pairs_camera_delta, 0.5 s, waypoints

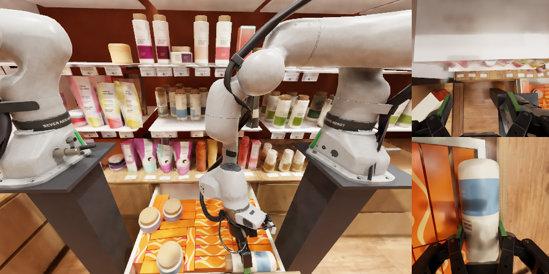R 134 434 505, 16 99 7, 2 7 -100, 57. L -699 -354 432, -1 55 84, 100 -2 3, 91. Camera 851, 1 -89 -46

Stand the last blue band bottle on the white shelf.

R: position x=-83 y=-168 z=+3 rotation rx=+20.1 ry=+11.2 rz=+24.1 grip=-40 | L: grip=+1
